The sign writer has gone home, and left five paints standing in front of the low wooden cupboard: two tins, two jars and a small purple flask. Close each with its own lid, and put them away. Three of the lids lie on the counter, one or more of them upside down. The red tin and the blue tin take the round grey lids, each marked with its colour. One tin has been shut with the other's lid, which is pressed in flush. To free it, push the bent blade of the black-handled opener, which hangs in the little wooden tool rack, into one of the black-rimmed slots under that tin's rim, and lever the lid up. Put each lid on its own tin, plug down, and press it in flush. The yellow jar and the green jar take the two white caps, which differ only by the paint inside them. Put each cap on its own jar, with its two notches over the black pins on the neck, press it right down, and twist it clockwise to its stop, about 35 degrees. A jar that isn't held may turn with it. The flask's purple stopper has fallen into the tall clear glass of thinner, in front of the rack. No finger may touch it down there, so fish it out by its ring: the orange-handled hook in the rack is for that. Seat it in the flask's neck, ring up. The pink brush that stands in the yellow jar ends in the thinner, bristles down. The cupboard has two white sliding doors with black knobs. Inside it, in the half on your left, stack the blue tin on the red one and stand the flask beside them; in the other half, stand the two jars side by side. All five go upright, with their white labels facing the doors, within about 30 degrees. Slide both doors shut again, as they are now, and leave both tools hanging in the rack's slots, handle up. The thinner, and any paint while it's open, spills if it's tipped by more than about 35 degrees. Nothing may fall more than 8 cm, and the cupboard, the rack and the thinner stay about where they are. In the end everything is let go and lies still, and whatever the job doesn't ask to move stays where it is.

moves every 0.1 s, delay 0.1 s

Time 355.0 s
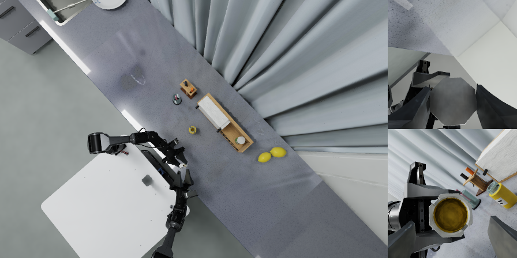C585 R486789224508489599565576503063 L486790232568536436569439540043

R503497497 L486501516519506490490
R504498498 L488502518521506488490
R504499499 L490502518521506488490
R504499499 L490503519521506489490
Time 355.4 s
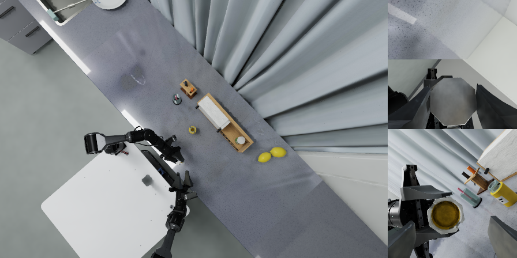C585 R485788223507488599565576504063 L482790237568540439564426523043

R504499499 L490503519521506489490
R504500499 L490503520522506489490
R503500499 L491504520522506489490
R503500499 L491504520522505490490
